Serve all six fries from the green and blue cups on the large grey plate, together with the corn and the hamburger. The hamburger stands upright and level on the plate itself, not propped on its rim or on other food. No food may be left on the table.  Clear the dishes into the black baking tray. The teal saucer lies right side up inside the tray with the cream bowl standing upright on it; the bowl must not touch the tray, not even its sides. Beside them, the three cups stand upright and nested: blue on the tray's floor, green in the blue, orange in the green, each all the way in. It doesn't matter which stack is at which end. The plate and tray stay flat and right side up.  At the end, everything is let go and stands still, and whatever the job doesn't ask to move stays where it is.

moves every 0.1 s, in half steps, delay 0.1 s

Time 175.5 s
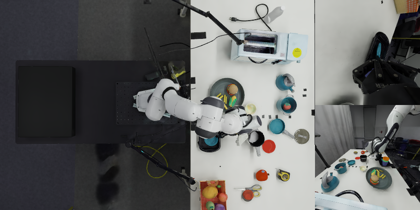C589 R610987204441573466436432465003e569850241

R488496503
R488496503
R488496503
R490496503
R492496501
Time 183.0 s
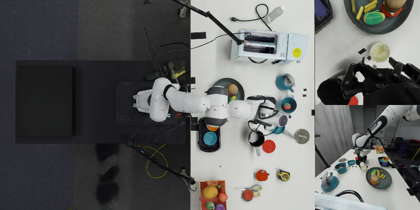C589 R675986247485598512557499582089e581863256

R530508502491520491500
R524506500490516493500
R518504497492512493500
R516502495494508496500
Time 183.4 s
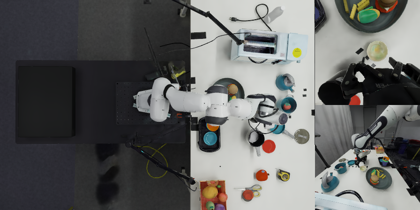C589 R677987248487599511562500578089e582864257

R515502493494506496500
R513502493494504496500
R511502493494504496500
R508502497
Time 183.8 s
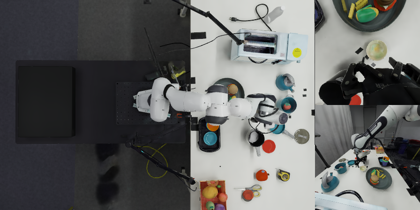C589 R678987247488599510564500577089e582864258

R506500498
hold
hold
hold
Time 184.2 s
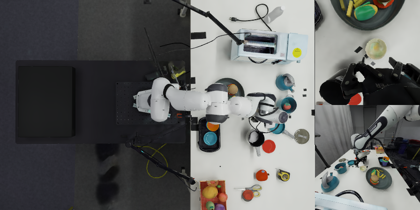C589 R679987247489599508564501576089e582865260

hold
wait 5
R496510502
R496520504
R496536506
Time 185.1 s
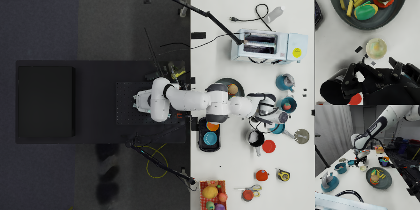C589 R679988247489599508565501576089e582865260

R493548508
R485542517
R476530526
R467514534
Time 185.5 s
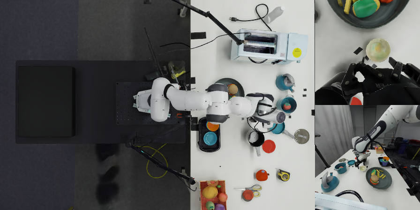C589 R677994248489599508565501576089e583867260

R461500539
R463492535
R466484530
R472480520
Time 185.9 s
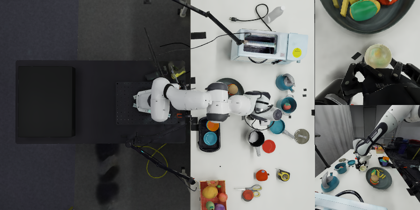C589 R675997252489599508564501577089e583866261

R477478514
R481480511
R485482511
R487484511
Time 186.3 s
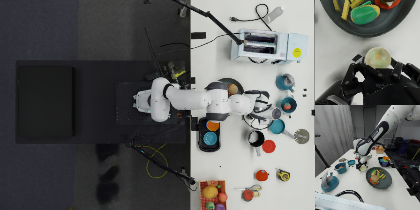C589 R673996252489599508564501577089e582864262

R487486511
R489486509502500500460
R492490505502500500460
R496494502502500500460
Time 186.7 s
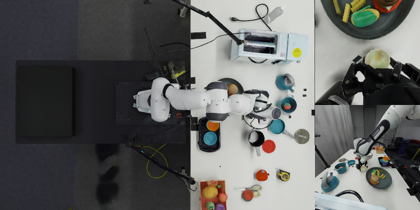C589 R672994253489599509564501577082e581863262

R498498500502500500460
R500502498500500500460
R502504498500500500460
R504502498
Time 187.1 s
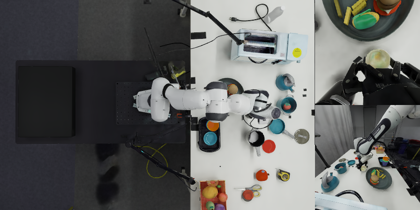C589 R671994254489599509564500577082e581861262

R504502498
R504502498
R504502498
R504480498
R504460498
R504422498
R500390500
R492406499
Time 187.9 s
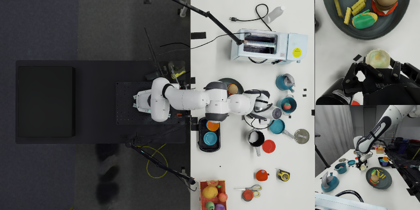C589 R674987254491599509565499576082e579859262

R484436497
R480472495
R476496494498498506490
R478504494498498506490
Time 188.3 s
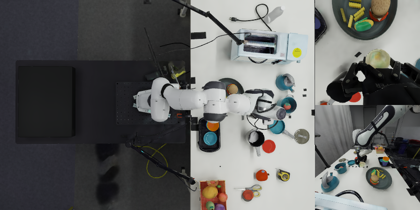C589 R674979254492599510565498576082e577854262

R482502495498498506490
R488498495
R492494493
R496494494
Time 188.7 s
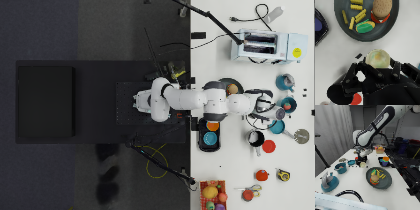C589 R672980254489599510564499576082e576854262

R498494494
R500496496
hold
hold
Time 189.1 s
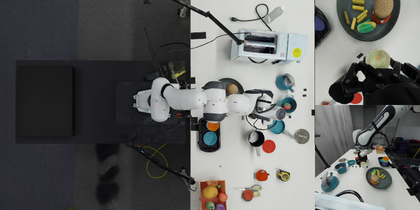C589 R672979253489599509564500577082e576853262

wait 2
R494464496500510500490
R487426491500520500490
R468410478500526500490
R450408470500530498490
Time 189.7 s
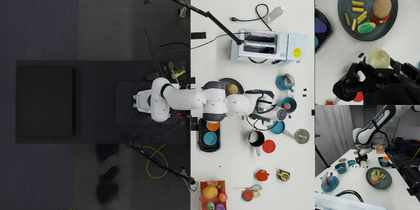C589 R671973251489599509569501572082e573850261

R431428461502532498490
R417450458504532500490
R411470457504532498490
R413482458506532496490
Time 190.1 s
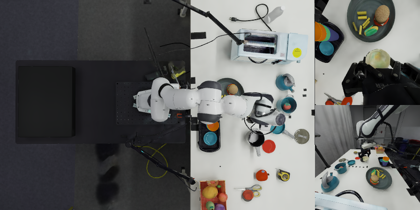C589 R661963243489599508579504562082e566841260

R417490456506530494490
R419494454507530492490
R423496454505530492490
R425496455505530492490
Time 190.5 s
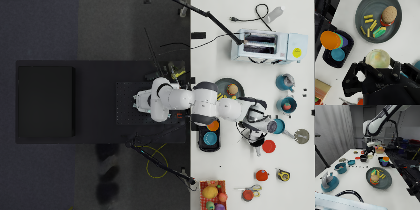C589 R648963234489599510586504551082e558834259

R427496455505528492490
R427496453503528490490
R429496451503528490490
R429496451503530490490
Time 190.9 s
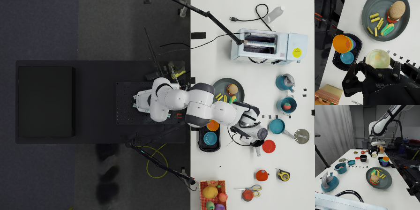C589 R636963226490599511592504539082e552830257

R431494451503530490490
R431494451503530490490
R433494449503530490490
R434494447503530490490
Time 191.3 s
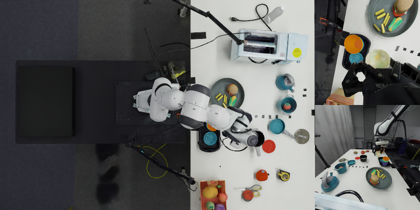C589 R623963217492599513596504527082e545826255

R436494447501528490490
R436494445501528490490
R438504445501528490490
R440512446501528490490
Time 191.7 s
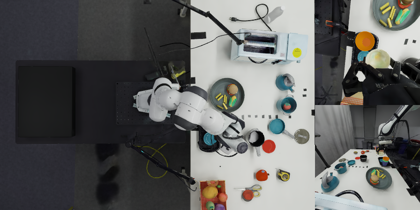C589 R611964209494599514599504515082e540824253

R447532450499526490490
R455548455499524492490
R473568464499518492490
R486584469499512492490
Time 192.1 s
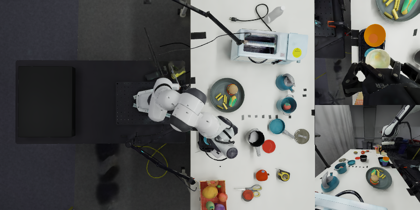C589 R601969204497599515600503502082e539824251

R500594472498506494490
R510594477496502494490
R516584479496500494490
R521560481496498494490
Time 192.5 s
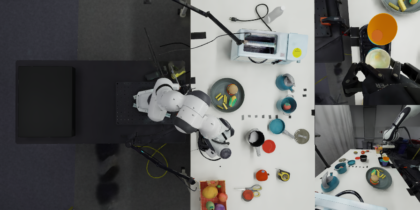C589 R598980203497599515600503499082e545827249

R524548480498498494490
R528540478498498494490
R530538476499500492490
R530536476499500492490
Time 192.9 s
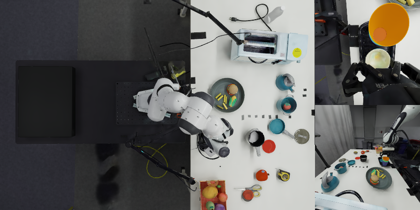C589 R598986203497599515600503499082e549830247

R528536478496500494490
R528536478496498494490
R528534480496498494490
R528534480499498492490
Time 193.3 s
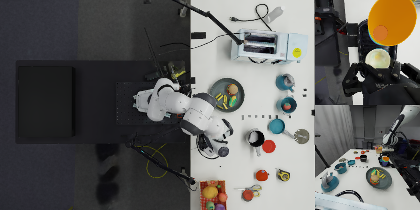C589 R598989203497599514600503499082e552832246

R526528478499500492490
R526522478499500492490
R526518478498500494490
R528514480498500494490
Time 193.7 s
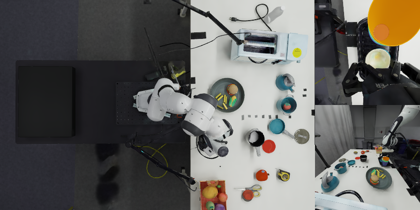C589 R598991203497599515600503499082e553834245

R528512480498500494490
R521512481498500494490
R513510487
R507508492
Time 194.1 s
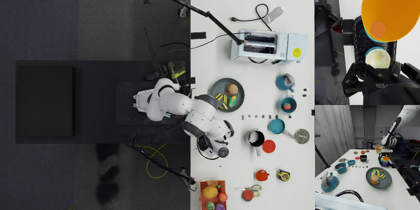C589 R601992200500599514600500499082e555835244

hold
hold
R500496504
R498496504
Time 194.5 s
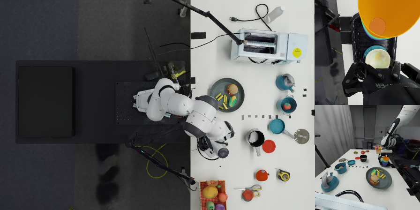C589 R602993200500599514600500499082e556836243

R498496504
R498496502
R498496502
R498496502
R498496502
R498496502
R498496502500500500514
R498496502500500500507
R498496502500500500507
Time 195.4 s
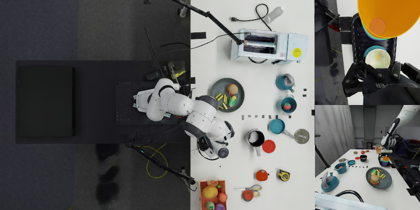C589 R602993200500599514600500499087e556836243

R498496504
R498496504
R496496504
R496498504
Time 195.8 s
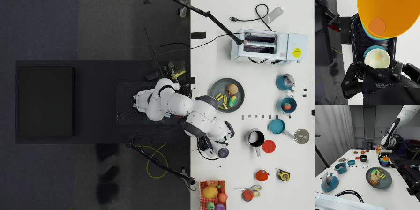C589 R602993200500599514600500499089e555836243

R496498504
hold
hold
hold
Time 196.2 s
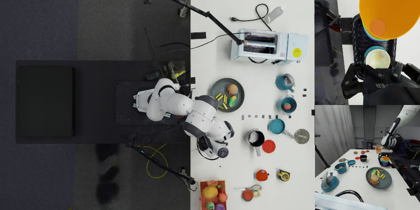C589 R601992200500599514600500499089e555835244

R500486498
R500472498
R500444498
R498420500
R494390504
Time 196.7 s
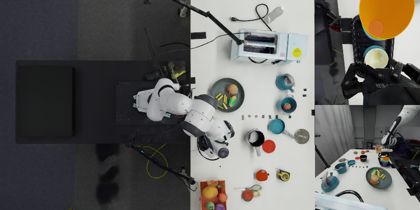C589 R602988199501599513600499500089e551832245

R492366505
R489350507
R487344507
R485386507
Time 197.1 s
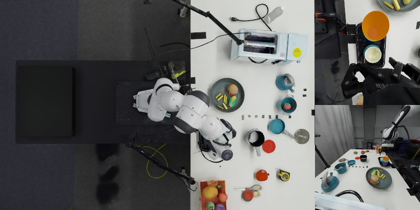C589 R603968199502599514600498501089e540825250

R483432507
R482474505
R484498501499502508500
R486506497497500508500
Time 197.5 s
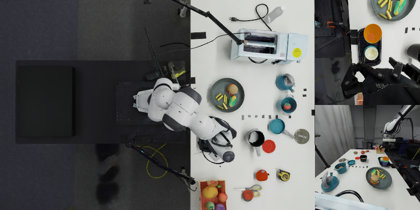C589 R602959201503599515600497500089e530821252

R490504493497500508500
R495502492498500506500
R497500492
R501500492
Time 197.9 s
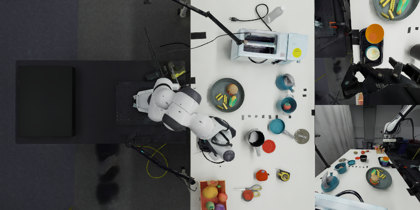C589 R601960201501599514600499500089e530821252

R502500494
R504500496
R506500496
R506500496
R504500496
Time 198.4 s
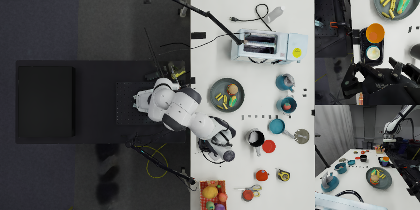C589 R601960200500599514600500500089e530821252

R502502498
hold
hold
hold
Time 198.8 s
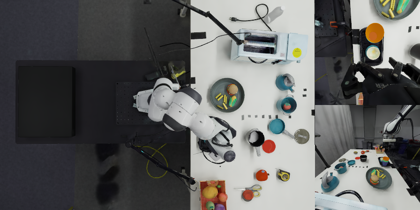C589 R601960200500599514600500500089e531821252

hold
hold
hold
hold
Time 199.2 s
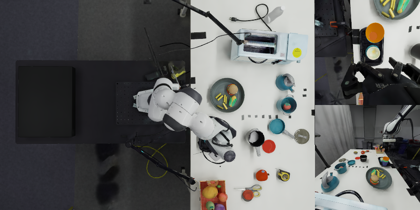C589 R601960200500599514600500500089e531821252

hold
hold
hold
hold
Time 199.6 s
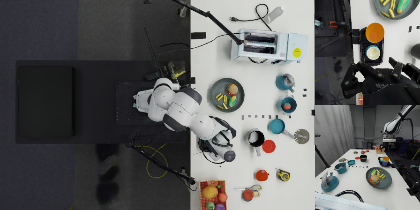C589 R601960200500599514600500500089e531821252

hold
hold
hold
hold
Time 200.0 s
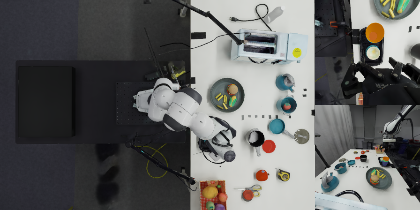C589 R601960200500599514600500500089e531821252

done
